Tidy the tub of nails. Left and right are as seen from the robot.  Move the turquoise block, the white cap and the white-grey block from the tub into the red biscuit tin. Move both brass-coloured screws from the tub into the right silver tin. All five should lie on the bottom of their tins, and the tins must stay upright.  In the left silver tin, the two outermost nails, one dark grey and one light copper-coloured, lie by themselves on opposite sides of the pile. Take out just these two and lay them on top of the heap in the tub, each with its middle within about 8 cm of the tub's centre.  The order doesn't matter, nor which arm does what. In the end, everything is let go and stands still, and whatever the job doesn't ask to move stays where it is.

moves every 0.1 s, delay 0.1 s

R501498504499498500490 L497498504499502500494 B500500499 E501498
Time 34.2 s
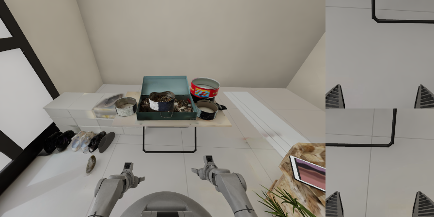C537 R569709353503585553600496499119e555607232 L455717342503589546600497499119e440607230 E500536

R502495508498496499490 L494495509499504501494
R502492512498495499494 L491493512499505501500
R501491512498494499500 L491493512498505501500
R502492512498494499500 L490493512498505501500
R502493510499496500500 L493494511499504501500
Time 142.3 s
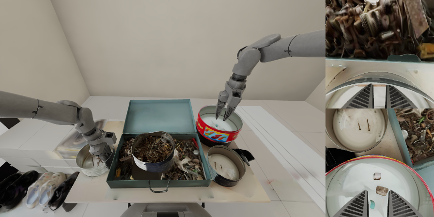C537 R583616381498600503406497534033e607518305 L422669348512599501505500400019e394516296 E500536

L499500499500500500494
L499501499500500500494
L499501499500500500495
L499500499500500500495
L499500499500500500495
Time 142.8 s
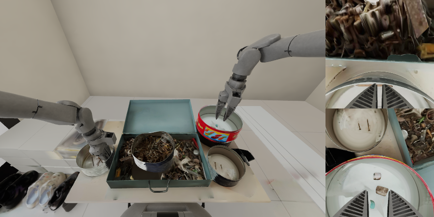C537 R583616381498600503406497534033e607518305 L422669348512599501506500400003e394516296 E500536

hold
hold
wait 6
L500498499
L500495500
L500494503499501502500
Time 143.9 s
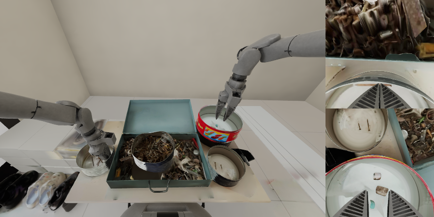C537 R583616381498600503406497534033e607518305 L422668347513599501505500400000e394516296 E500536

L499493505499501504500
L499495506499500504500
L500498504
L500500503499500501500
L499500502499500502500
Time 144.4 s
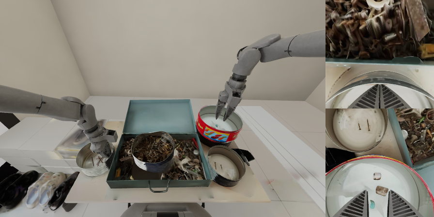C537 R583616381498600503406497534033e607518305 L422666349508600500504499400000e396514298 E500536

L500500502
hold
L500500500499500501540
L499500500499500501540
L499500500500499500540
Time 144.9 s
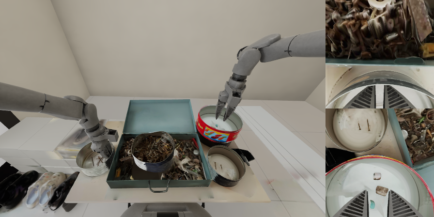C537 R583616381498600503406497534033e607518305 L422666350507600499503499400035e398514299 E500536

L499501500500499500534
L500501500500499500525
L500500500500499500511
hold
hold
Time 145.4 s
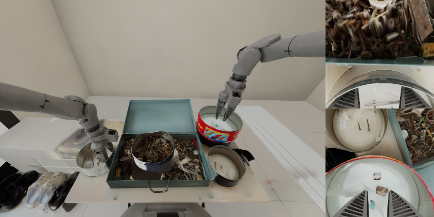C537 R583616381498600503406497534033e607518305 L422666350507600499504499400069e398514299 E500536

hold
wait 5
L500502500
L500503500
L500504499
L500503500
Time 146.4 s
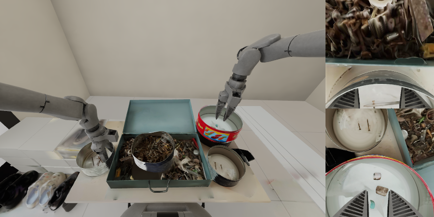C537 R583616381498600503406497534033e607518305 L422666350507600499504499400069e398514299 E500536

L500503500
L500503501
L500503501
hold
L501502500
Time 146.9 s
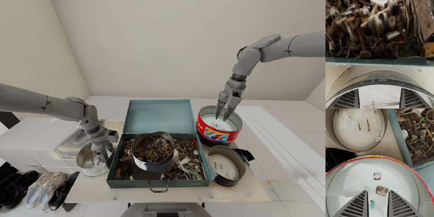C537 R583616381498600503406497534033e607518305 L421668350506600499505499400069e398515300 E500536

L501502500
L501502500
L501502501
L501503501
L501502501
